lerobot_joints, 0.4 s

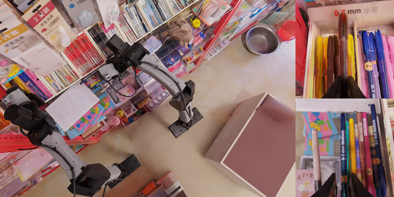R joints 17 111 121 -73 -34 -71, 394 -11 33, 20 64 -74, 96 1 28, 17. L joints 13 98 90 -11 10 8, 528 325 81, 95 5 -32, 2 -100 -8, 9. Camera 62 7 802, 18 -13 -98, -59 -81 0
{"right_j1.pos": 16.9, "right_j2.pos": 110.8, "right_j3.pos": 121.2, "right_j4.pos": -73.2, "right_j5.pos": -33.8, "right_j6.pos": -71.0, "right_grip.pos": 17, "left_j1.pos": 13.2, "left_j2.pos": 98.1, "left_j3.pos": 89.9, "left_j4.pos": -10.5, "left_j5.pos": 9.8, "left_j6.pos": 8.1, "left_grip.pos": 9}

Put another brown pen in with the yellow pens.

{"right_j1.pos": 17.0, "right_j2.pos": 110.8, "right_j3.pos": 121.2, "right_j4.pos": -73.2, "right_j5.pos": -33.8, "right_j6.pos": -71.0, "right_grip.pos": 18, "left_j1.pos": 13.2, "left_j2.pos": 98.8, "left_j3.pos": 87.9, "left_j4.pos": -7.6, "left_j5.pos": 7.6, "left_j6.pos": 8.2, "left_grip.pos": 0}
